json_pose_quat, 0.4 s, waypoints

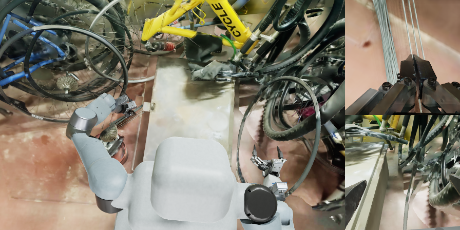R 252 -369 419, 95 0 -31, 0 -100 1, 101. L 488 298 15, 14 -39 -91, -87 -49 8, 2. Camera -25 38 1526, 33 2 -94, 8 -100 1
{"right": {"position": [0.252, -0.369, 0.419], "rotation": [0.003, 0.809, 0.002, 0.588], "gripper": 0.101}, "left": {"position": [0.488, 0.298, 0.015], "rotation": [0.138, 0.846, -0.488, 0.161], "gripper": 0.002}}

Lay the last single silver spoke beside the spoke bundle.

{"left": {"position": [0.489, 0.301, 0.012], "rotation": [0.136, 0.848, -0.487, 0.160], "gripper": 0.017}}
